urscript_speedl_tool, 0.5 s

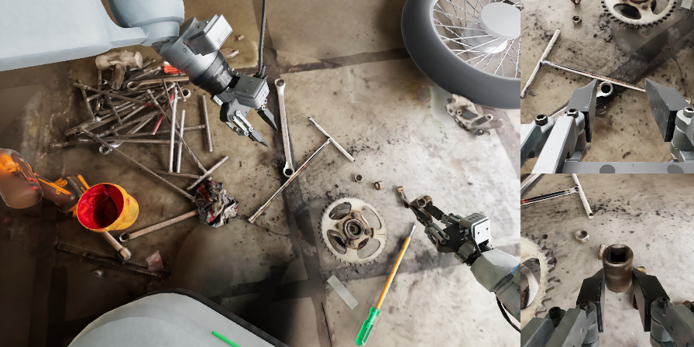R 381 611 110, -31 58 76, 91 -4 41, 23. L 18 480 236, 59 75 -30, -46 1 -89, 40. Camera 704, 0 95 30, 100 0 0

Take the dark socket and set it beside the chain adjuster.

speedl(in_tool([-0.068, 0.106, -0.045, -0.37, 0.09, 0.26]), a=5) # right
rq_move(255) # right
speedl(in_tool([-0.001, 0.003, 0.002, 0.00, 0.00, 0.00]), a=5) # left
rq_move(153) # left
